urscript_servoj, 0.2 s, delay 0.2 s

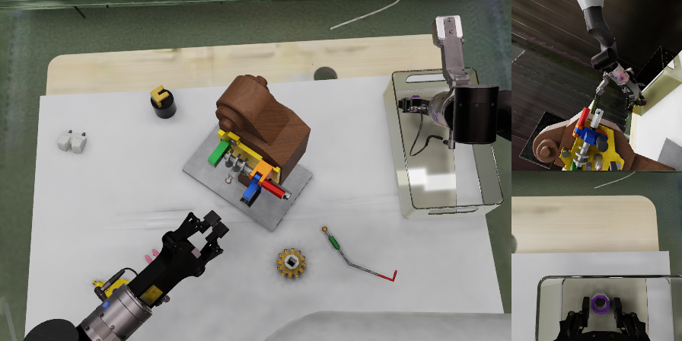R joints 57 36 -97 -60 105 18 -26, 555 -250 31, 50 1 -87, 1 -100 -1, 30. L joints 39 32 7 -105 57 -39 19, 285 117 215, 68 -73 2, -30 -30 -91, 23. Camera 112 64 964, 32 -1 -95, -3 -100 0
servoj([0.9867, 0.6211, -1.6862, -1.0470, 1.8348, 0.3142, -0.4485]) # right
rq_move(147) # right
servoj([0.6781, 0.5622, 0.1236, -1.8241, 0.9971, -0.6888, 0.3364]) # left
rq_move(171) # left

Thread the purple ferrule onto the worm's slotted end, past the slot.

servoj([0.9798, 0.5971, -1.6924, -1.0002, 1.8231, 0.3128, -0.4180]) # right
rq_move(255) # right
rq_move(174) # left
